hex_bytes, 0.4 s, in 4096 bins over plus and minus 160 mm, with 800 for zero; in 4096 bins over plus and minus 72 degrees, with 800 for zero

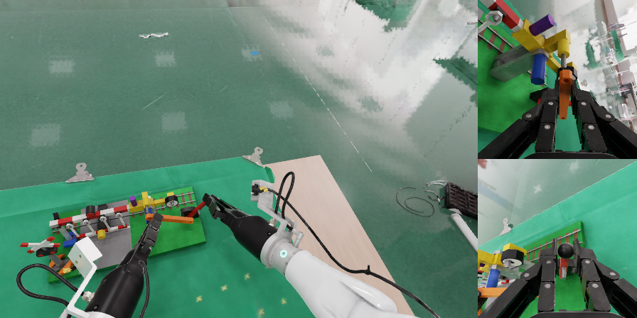R -14 633 378, -57 43 70, 74 63 22, 18. L -132 607 300, 15 31 94, 51 -84 19, 13. Camera 742, 7 77 63, 100 -9 0

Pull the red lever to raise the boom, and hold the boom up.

7CE66E82C809803591E24800800800800800800FFF
